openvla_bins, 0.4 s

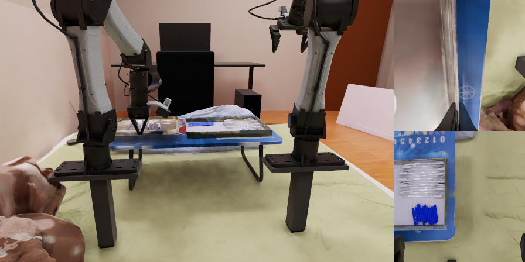R 315 -286 880, -3 72 70, 100 -3 8, 98. L -189 -1 853, -3 96 27, 9 27 -96, 2. Camera 295, 0 -95 -30

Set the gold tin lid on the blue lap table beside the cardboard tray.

128 128 128 128 128 128 255 129 138 132 128 128 129 0
